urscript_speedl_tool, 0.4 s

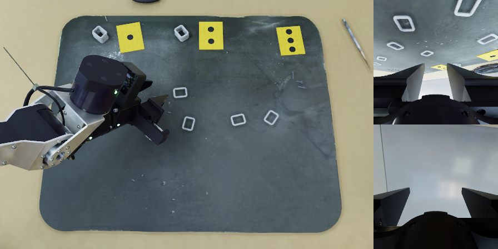R 350 532 244, 18 -2 98, -98 12 18, 88. L -59 658 302, 51 66 56, -73 0 68, 36. Camera 706, -1 94 35, 100 1 0

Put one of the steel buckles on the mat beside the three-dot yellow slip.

speedl(in_tool([0.000, 0.000, 0.000, 0.00, 0.00, 0.00]), a=5) # right
rq_move(0) # right
speedl(in_tool([0.060, -0.037, -0.044, -0.05, -0.02, -0.07]), a=5) # left
rq_move(150) # left
